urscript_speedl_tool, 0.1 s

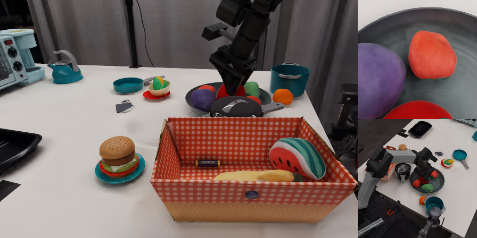R 148 250 614, -36 90 24, 56 0 83, 62. Camera 318, -2 48 88, 100 5 0

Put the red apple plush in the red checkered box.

speedl(in_tool([0.079, -0.062, -0.133, 0.03, 0.01, -0.10]), a=5)
rq_move(180)
